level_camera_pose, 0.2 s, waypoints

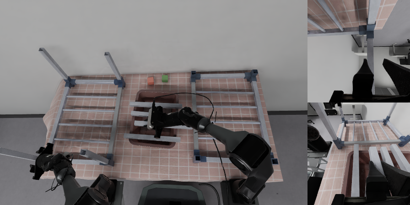R -107 801 266, -81 58 9, 10 -1 100, 20. L -584 770 108, -85 51 16, -19 0 -98, 49. Camera 941, -8 90 42, 100 9 0
R473700317419558509510499600020 L354692277415551516481500402049

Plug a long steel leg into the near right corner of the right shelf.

R484697317420559511522510597000 L354693277415551516481499402050
